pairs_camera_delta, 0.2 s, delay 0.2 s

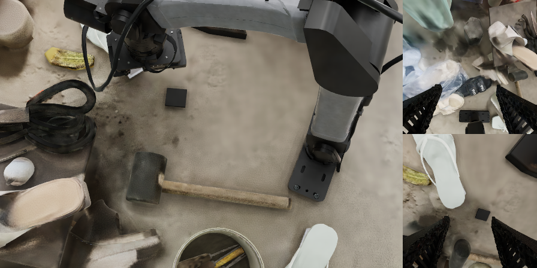R -92 -125 723, -6 13 99, 98 -15 8, 74. L -213 288 384, -45 4 89, 38 -89 24, 94. Camera 761, 1 -26 -97

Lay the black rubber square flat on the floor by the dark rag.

R: position x=+41 y=+29 z=+11 rotation rx=-5.9 ry=+5.4 rz=+12.3 grip=+1 | L: position x=+0 y=+0 z=+0
